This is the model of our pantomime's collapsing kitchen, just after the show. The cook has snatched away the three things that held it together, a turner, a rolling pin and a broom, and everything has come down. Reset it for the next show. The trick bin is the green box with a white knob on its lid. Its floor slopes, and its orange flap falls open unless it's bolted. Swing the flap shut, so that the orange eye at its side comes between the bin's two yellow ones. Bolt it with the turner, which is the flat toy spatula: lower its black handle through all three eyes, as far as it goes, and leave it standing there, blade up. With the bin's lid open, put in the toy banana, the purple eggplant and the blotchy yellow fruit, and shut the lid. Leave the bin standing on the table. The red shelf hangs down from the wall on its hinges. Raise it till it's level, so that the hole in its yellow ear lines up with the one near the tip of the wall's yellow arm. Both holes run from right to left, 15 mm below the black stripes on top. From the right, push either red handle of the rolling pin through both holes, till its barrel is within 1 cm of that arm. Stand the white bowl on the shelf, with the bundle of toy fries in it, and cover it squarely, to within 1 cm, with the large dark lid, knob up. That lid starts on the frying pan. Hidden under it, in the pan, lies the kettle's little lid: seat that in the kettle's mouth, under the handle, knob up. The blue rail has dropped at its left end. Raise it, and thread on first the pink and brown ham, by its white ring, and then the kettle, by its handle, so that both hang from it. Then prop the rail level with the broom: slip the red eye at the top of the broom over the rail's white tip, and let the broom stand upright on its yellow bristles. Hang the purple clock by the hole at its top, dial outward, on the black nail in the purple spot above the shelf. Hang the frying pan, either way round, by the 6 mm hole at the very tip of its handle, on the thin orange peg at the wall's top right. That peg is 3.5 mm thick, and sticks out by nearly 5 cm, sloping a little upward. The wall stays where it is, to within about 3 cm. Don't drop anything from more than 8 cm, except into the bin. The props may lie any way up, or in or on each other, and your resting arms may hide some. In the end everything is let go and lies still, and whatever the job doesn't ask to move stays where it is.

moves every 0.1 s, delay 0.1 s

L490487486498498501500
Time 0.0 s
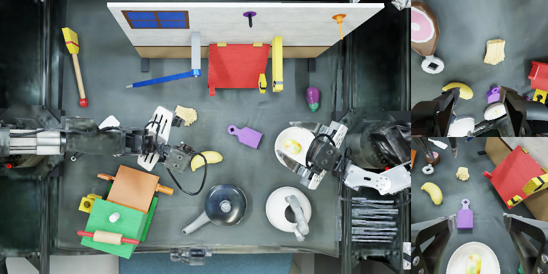C588 R550678252432561541458514410064 L490696253552585507537470588065

L480473471495496502500
L474460459494496502500
L473457455494496502500
L473458456494495502471
L475458455494495502471
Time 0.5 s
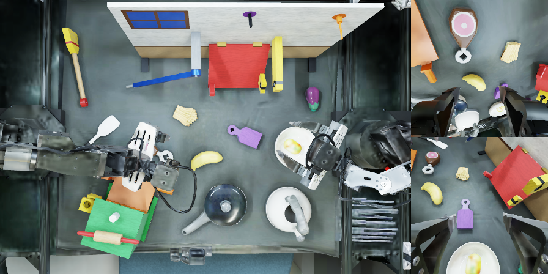C588 R550678252432561541458514410064 L478685239545589504529481594053

L479461459495496501483
L482465463496497501500
L485469467496497501500
L483472467496498502500
L481474467497498502500
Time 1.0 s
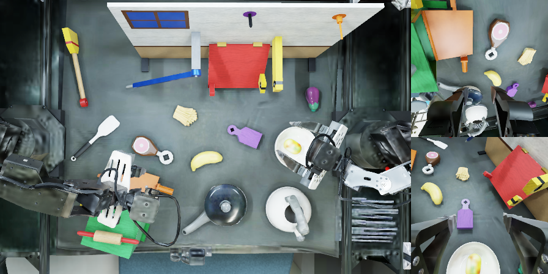C588 R550678252432561541458514410064 L468674224539592501523489597036

L479476467497498502500
L477479467497498502500
L475481468497498502500
L475483470498498501500
L473485471498499501500
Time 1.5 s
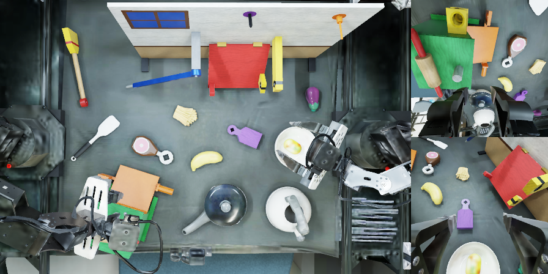C588 R550678252432561541458514410064 L457670212532595500518494598036

L471488471498499501500
L473490474498500501500
L482490481
L486491485498500499500
L487492486
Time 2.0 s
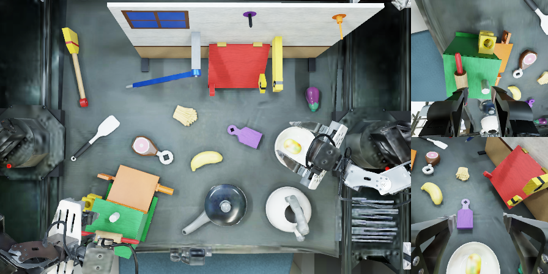C588 R550678252432561541458514410064 L445668202528596499515496599036

L487493486
L488494488499501499500
L490495491
L492496493
L493496493499501499500
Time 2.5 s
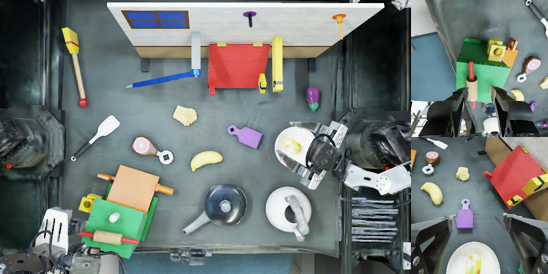C588 R550678252432561541458514410064 L440667198527596498515498599036

L494496494
L494496494499500500500
L494497494
L496497496
L498496496
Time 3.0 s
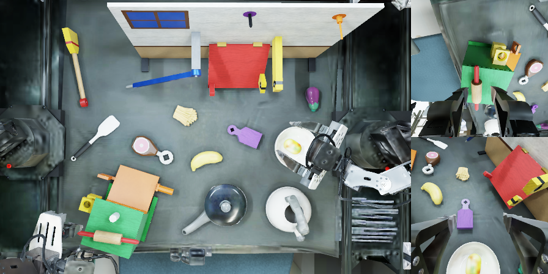C588 R550678252432561541458514410064 L437667196527596498514498599036

L499497498
L500497498
L500497498
L500496497
L500497498
L501497499
L501497499
